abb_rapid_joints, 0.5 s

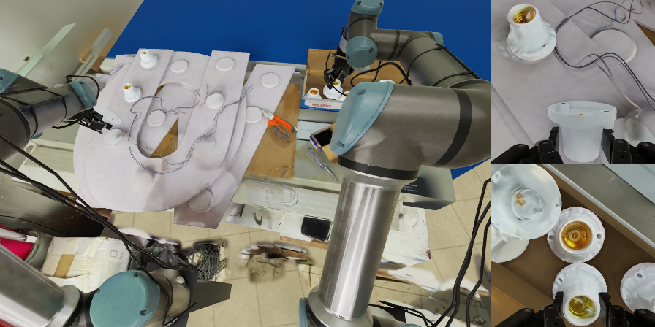R joints 87 -40 60 -114 -87 -36, 819 -177 47, 7 4 -100, -55 83 -1, 43. L joints 123 -61 97 -133 -111 -108, 525 672 68, 29 -24 -93, -64 -77 0, 50. Camera 78 -7 752, 44 15 -89, 17 -98 -8
T_ROB_R: MoveAbsJ [87.1,-40.1,60.0,-114.0,-87.4,-36.4], vmax, fine, tool0;
T_ROB_R: g_MoveTo 43.1;
T_ROB_L: MoveAbsJ [123.5,-60.5,96.9,-133.2,-111.4,-107.9], vmax, fine, tool0;
T_ROB_L: g_MoveTo 50.3;

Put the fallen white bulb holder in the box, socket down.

T_ROB_R: MoveAbsJ [86.8,-40.0,59.8,-113.9,-86.9,-36.6], vmax, fine, tool0;
T_ROB_R: g_MoveTo 58.1;
T_ROB_L: MoveAbsJ [123.5,-60.5,97.0,-133.5,-111.4,-108.0], vmax, fine, tool0;
T_ROB_L: g_MoveTo 5.5;
